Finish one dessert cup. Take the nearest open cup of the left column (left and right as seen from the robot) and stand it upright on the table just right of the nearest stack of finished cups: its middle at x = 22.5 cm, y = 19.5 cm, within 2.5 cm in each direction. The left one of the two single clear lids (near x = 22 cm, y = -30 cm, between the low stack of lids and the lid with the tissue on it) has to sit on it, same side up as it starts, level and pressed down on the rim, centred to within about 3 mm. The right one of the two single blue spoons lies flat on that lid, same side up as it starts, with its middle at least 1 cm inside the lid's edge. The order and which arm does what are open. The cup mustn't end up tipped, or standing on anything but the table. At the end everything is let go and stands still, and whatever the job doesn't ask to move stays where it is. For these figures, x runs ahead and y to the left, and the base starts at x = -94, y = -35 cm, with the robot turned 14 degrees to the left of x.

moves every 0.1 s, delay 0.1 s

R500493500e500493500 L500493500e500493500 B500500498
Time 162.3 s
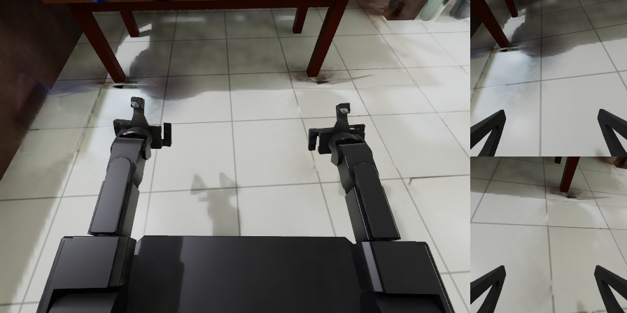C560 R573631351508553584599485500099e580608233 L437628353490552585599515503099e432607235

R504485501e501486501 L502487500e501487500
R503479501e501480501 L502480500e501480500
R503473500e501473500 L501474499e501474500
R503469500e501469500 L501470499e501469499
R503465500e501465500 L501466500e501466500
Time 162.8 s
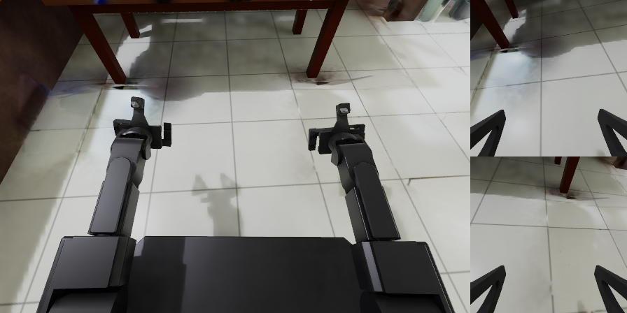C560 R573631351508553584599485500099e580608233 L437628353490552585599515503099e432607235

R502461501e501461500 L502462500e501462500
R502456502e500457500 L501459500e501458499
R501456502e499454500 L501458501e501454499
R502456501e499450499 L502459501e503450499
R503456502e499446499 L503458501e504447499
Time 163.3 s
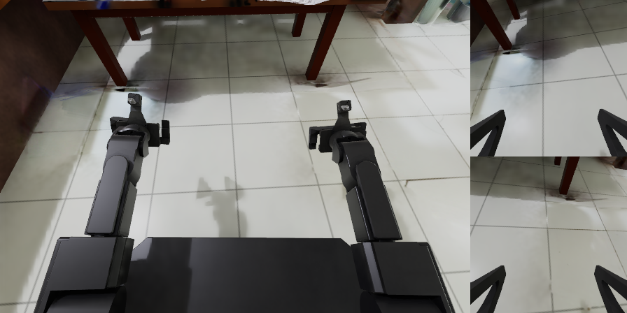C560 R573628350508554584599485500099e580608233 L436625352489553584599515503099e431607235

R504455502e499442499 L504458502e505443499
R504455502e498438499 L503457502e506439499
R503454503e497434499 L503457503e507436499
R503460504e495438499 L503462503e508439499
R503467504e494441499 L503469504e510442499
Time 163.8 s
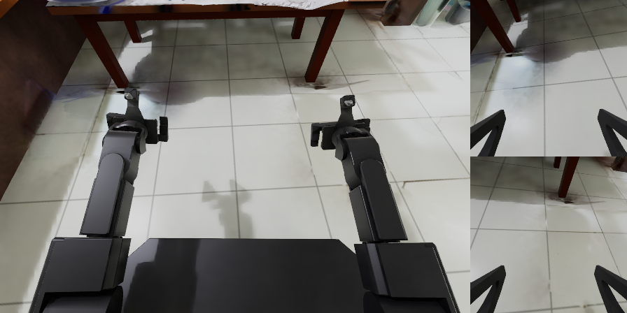C560 R573624350508554583599485500099e581607233 L436621352489553584599515503099e430606235

R504465503e493437498 L503468502e510439498
R504469502e493440499 L503472501e510442498
R504465503e493436499 L503467502e510438498
R504468503e493439499 L503471502e510441498
R504463503e493435499 L503467502e510437498
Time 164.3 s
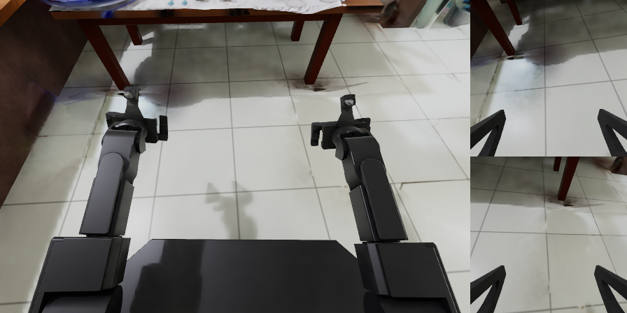C560 R573624350508554584599485500099e581607233 L436620352489552584599515503099e430606235

R504467503e493438499 L503470502e510440498
R504469503e493441498 L503473502e510443498
R504466503e493437498 L503469502e510439498
R504469502e493440499 L503472501e510442498
R504466503e493436498 L503468502e510438498
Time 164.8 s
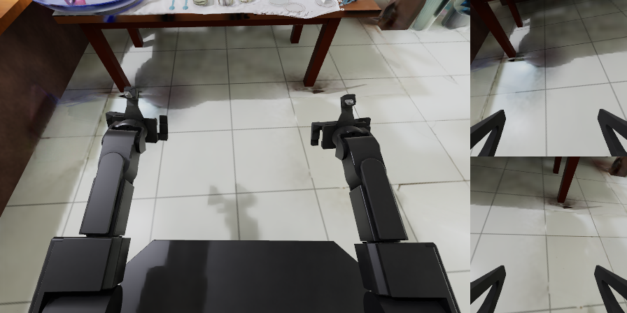C560 R573624350508554584599485500099e581607233 L436620352489552585599515503099e430606235

R504469503e493439498 L503471502e510441498
R504464503e493435498 L503467502e510437498
R504467503e493438499 L503470502e510440498
R504470503e493441498 L503473503e510443498
R504466503e493437498 L503469502e510439498
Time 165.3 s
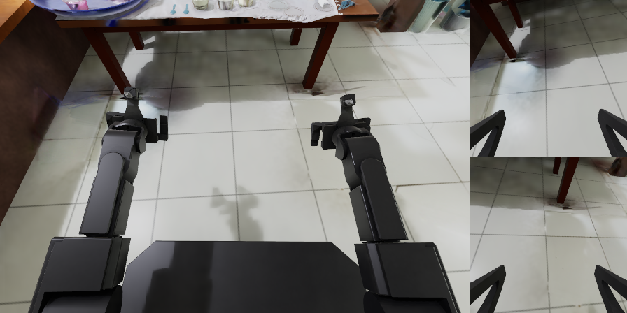C560 R573624350508554584599485500099e581607233 L436620352489552585599515503099e430606235

R504470502e493440498 L502472501e510442498
R504465503e493436498 L503468502e511438498
R504469502e493439498 L502471502e510441498
R504464503e493435498 L502467502e510437498
R504467503e493438499 L502470502e510440498
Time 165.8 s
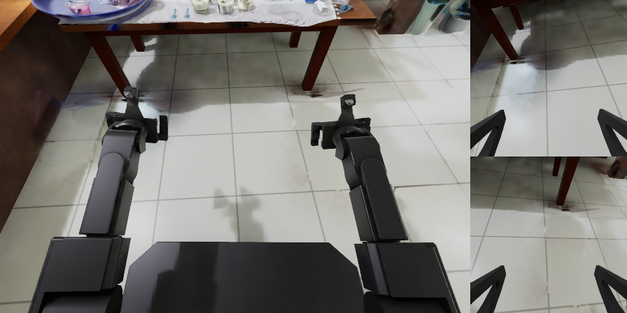C560 R573624350508554584599485500099e581607233 L436620352489552584599515503099e430606235

R504470503e493441498 L503473503e510443498
R504466503e493437498 L502469502e510439498
R504469502e493440499 L502472501e510442498
R504466503e493436498 L502467502e510438498
R505469503e493439498 L502471502e510441498
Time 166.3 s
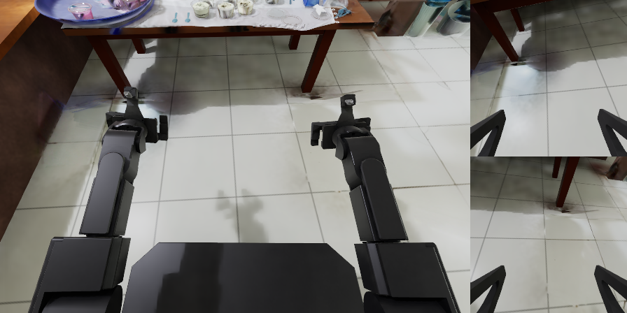C560 R573624350508554584599485500099e581607233 L436620352489552585599515503099e430606235

R504464503e493435499 L502467502e511437498
R504467503e493438498 L502470502e510440498
R504470503e493441498 L502472503e510443498
R504466503e493437498 L502469502e510439498
R504470502e493440498 L502472502e510442498
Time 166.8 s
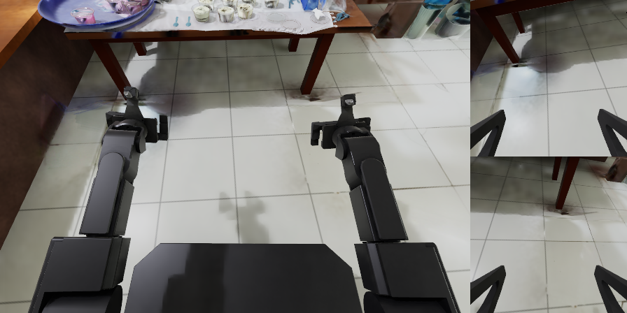C560 R573623350508554584599485500099e581607233 L436620352489552585599515503099e430606235

R504465503e493436498 L502467502e510438498
R505469502e493439498 L502471502e510441498
R504464503e493435498 L502467502e511437498
R504468503e493438498 L502470502e511440498
R504470503e493441498 L502473502e510443498
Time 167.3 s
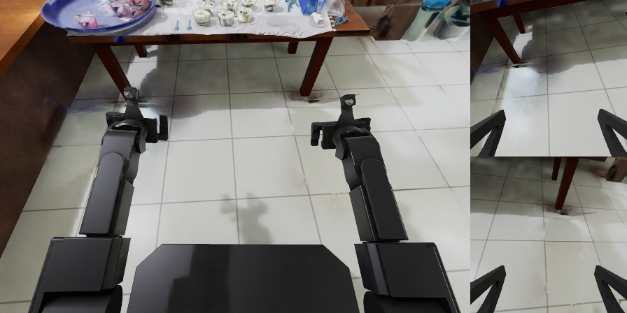C560 R573624350508554584599485500099e581607233 L436620352489552584599515503099e430606235

R504466503e493437498 L502469502e510439498
R504469502e493440498 L502472501e510442498
R504466503e493436498 L503468502e510438498
R504469503e493439499 L502471502e510441498
R504464503e493435499 L503467502e510437498
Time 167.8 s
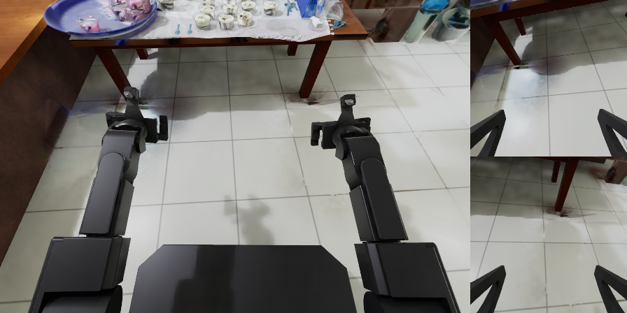C560 R573624350508554584599485500099e581607233 L436620352489552585599515503099e430606235

R504468503e493438498 L502470502e510440498
R504470503e493441498 L503473503e510443498
R504466503e493437498 L502469502e511439498
R504469502e493440498 L502472501e510442498
R504466503e493436498 L502467502e510438498
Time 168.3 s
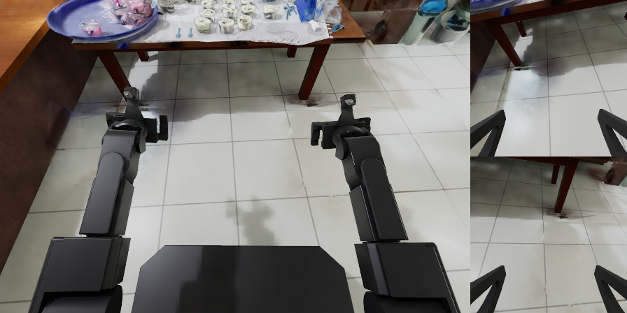C560 R573623350508554584599485500099e581607233 L436620352489552585599515503099e430606235

R505469502e493439498 L502471502e510441498
R504464503e493435498 L503467502e511437498
R504468503e493438498 L502470502e510440498
R504470503e493441498 L502473503e511443498
R504466503e493437498 L502469502e511439498
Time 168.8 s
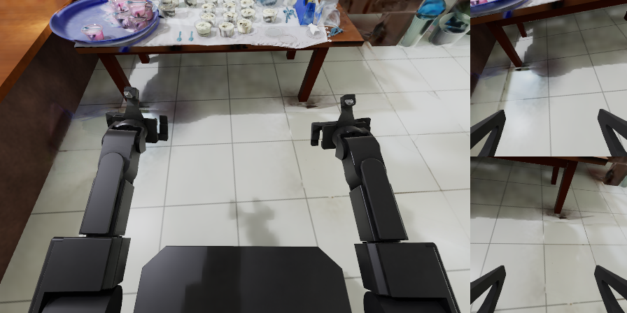C560 R573623350508554584599485500099e581607233 L436620352489552585599515503099e430606235

R505469502e493440498 L502472501e510442498
R504466503e493436498 L502467502e510438498
R504469503e493439499 L502471502e510441498
R504465503e493435498 L502467502e511437498
R504468503e493438498 L502470502e511440498
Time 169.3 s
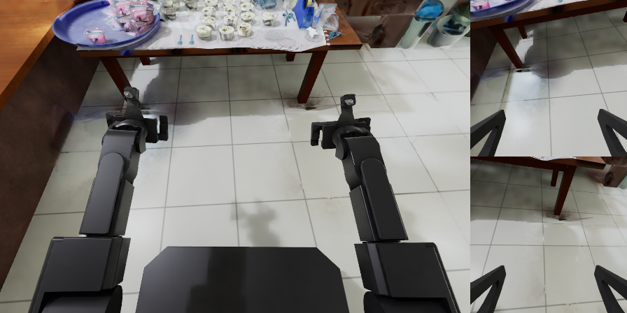C560 R573624350508554584599485500099e581607233 L436620352489552584599515503099e430606235

R504470503e493441498 L502473502e511443498
R504466503e493437498 L502469502e511439498
R505469502e493440498 L502472502e510442498
R504465503e493436498 L502468502e510438498
R504469503e493439499 L502471502e511441498
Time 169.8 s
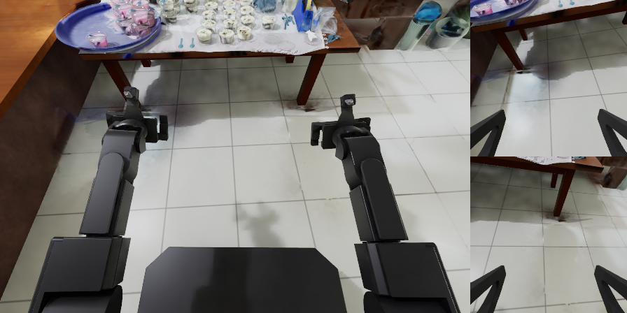C560 R573624350508554584599485500099e581607233 L436620352489552585599515503099e430606235

R504464503e493435498 L502467502e511437498
R504468503e493438498 L502470502e510440498
R504470503e493441498 L502473502e510443498
R504466503e493437498 L502469502e510439498
R504470502e493440498 L502472502e510442498
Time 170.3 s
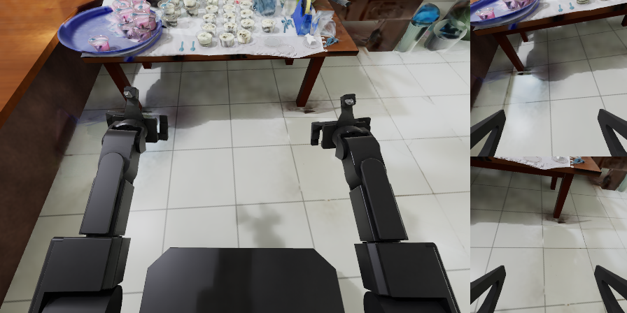C560 R573623350508554584599485500099e581607233 L436620352489552585599515503099e430606235

R504466503e493436498 L502468502e511438498
R505469502e493439498 L502471502e510441498
R504465503e493435498 L502467502e511437498
R505468503e493438498 L502470502e510440498
R504470503e493441498 L502473502e511443498
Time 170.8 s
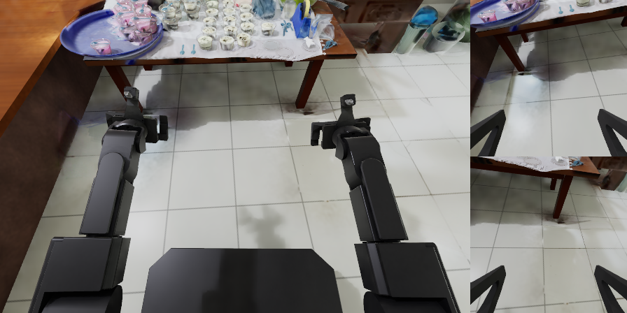C560 R573624350508554584599485500099e581607233 L436620352489552584599515503099e430606235

R505466503e493437498 L502469502e511439498
R504470502e493440498 L502472502e510442498
R504466503e493436498 L502468502e510438498
R504469502e493439499 L502471502e510441498
R504465503e493435498 L503467502e511437498
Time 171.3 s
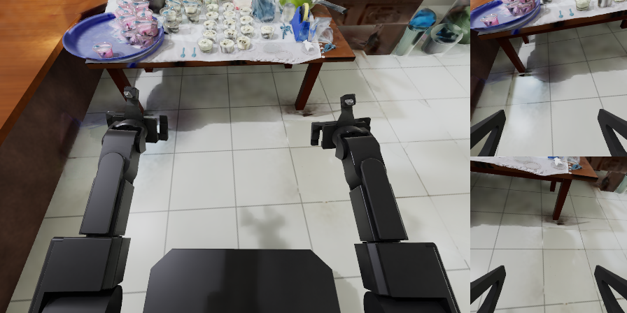C560 R573623350508554584599485500099e581607233 L436620352489552585599515503099e430606235

R504468503e493438498 L502470502e510440498
R504470503e493441498 L502473502e510443498
R504466503e493437498 L502469502e511439498
R504470502e493440498 L502472501e510442498
R504466503e493437498 L502468502e510438498
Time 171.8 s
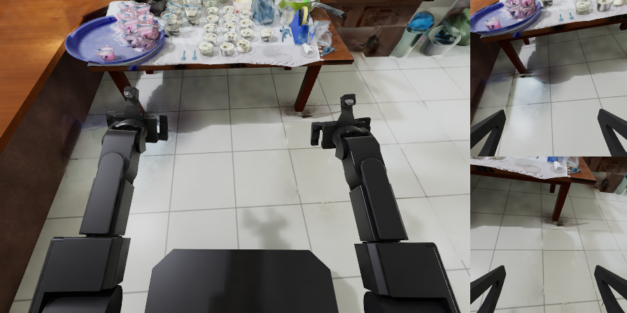C560 R573623350508554584599485500099e581607233 L436620352489552585599515503099e430606235

R504469502e493439498 L502471502e511441498
R504468503e493438498 L502470502e511440498
R504471503e493441498 L501474502e510443498
R504474503e493444498 L502476502e510446498
R504477502e493447498 L502479501e510449498
